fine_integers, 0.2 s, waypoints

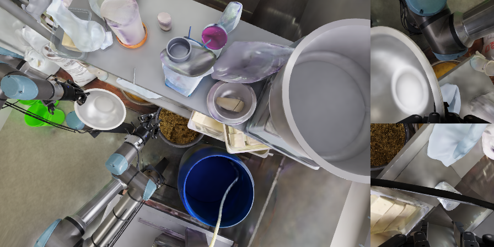R 383 -98 412, 75 20 -63, 23 82 53, 40. L 219 249 422, 21 10 -97, 24 96 16, 5. Camera 413 -270 1187, 6 6 -100, 70 -72 0
38340,-9787,41217,5592,22437,5307,4027,21877,24870,42162,3873,29130,1964,488

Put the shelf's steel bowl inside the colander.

43871,-13152,46146,7954,22800,5183,4017,21867,24874,42158,3858,29137,1962,0
